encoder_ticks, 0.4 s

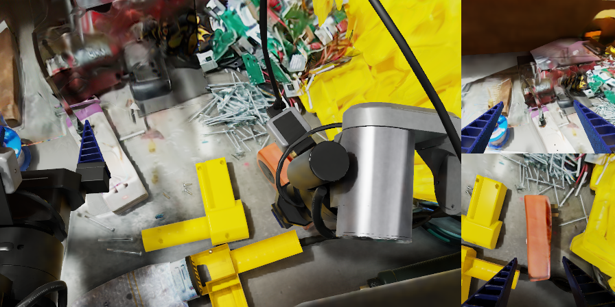R joints -45 -41 50 -123 -44 96 -37, 313 -104 70, 25 9 -96, 35 -94 0, 67. L joints 13 10 -1 -134 18 39 95, 435 210 187, 95 -16 -26, -16 -99 4, 103. Camera 144 41 843, 31 -7 -95, -22 -98 0
1537,1577,2615,644,1549,3145,1629,67,2197,2164,2039,525,2249,2487,3124,103

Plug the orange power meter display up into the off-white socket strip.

1532,1581,2670,709,1573,3074,1625,62,2197,2164,2039,525,2249,2487,3124,103
